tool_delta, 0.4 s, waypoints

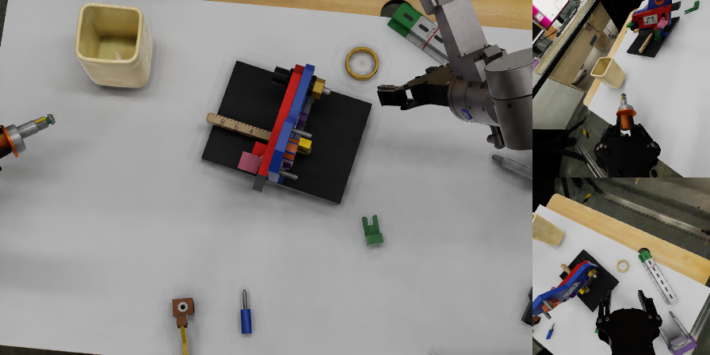R 176 968 319, -28 89 34, 91 14 39, 60. L -336 997 251, 57 59 57, 35 46 -82, 18. Camera 1087, 0 98 20, 100 0 0

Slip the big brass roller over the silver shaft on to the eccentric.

R532495596486478491505 L596478506492493452482
